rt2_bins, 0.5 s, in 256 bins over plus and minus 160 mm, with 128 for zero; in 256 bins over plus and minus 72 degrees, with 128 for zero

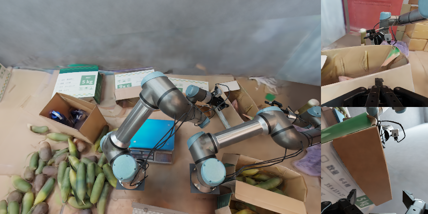R 494 -657 226, 39 92 4, 30 -17 94, 88. L 455 -389 285, -2 -86 -50, -100 -1 5, 0. Camera -160 30 1272, 51 3 -86, 4 -100 -1

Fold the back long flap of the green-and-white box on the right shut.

0 128 128 128 128 128 128 0 99 141 94 117 126 111 255
